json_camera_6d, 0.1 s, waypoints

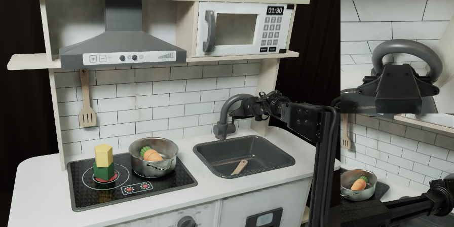R 203 5 855, -27 15 95, 95 -9 29, 20. Camera 455, 3 -93 -38
{"arm": {"position": [0.203, 0.005, 0.855], "rotation": [-0.134, -0.984, 0.120, 0.953, -0.094, 0.289], "gripper": 0.020}}

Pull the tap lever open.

{"arm": {"position": [0.191, 0.012, 0.874], "rotation": [-0.137, -0.983, 0.119, 0.950, -0.096, 0.297], "gripper": 0.020}}
